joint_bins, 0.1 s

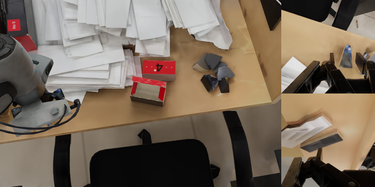R joints -2 -64 -8 -159 -5 127 -6, 353 -506 403, 51 -1 -86, -1 100 -2, 87. L joints 66 11 -95 -163 22 153 -69, 255 264 29, -14 6 -99, -32 94 10, 44. Camera 6 -11 861, 32 0 -95, -13 -99 -5

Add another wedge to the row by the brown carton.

128 128 128 128 128 128 128 255 128 128 128 128 128 128 128 126
